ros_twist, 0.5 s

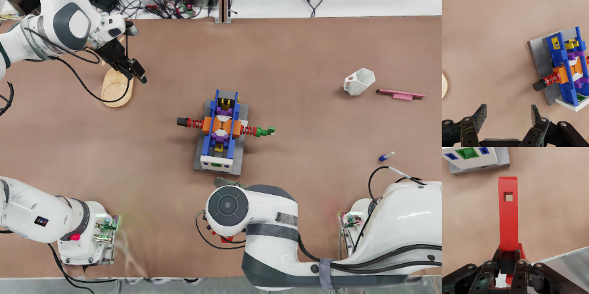R -36 6 230, -3 -1 -100, -28 -96 2, 21. L 444 308 271, -12 -33 -94, -46 -81 35, 67. Camera -86 22 1039, 34 0 -94, -1 -100 0

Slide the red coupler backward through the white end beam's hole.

right_twist: {linear: {x: 0.122, y: 0.070, z: -0.152}, angular: {x: 0.00, y: -0.01, z: 0.21}}
right_gripper: {position: 0.000}
left_twist: {linear: {x: 0.000, y: 0.000, z: 0.000}, angular: {x: 0.00, y: 0.00, z: 0.00}}
left_gripper: {position: 0.067}
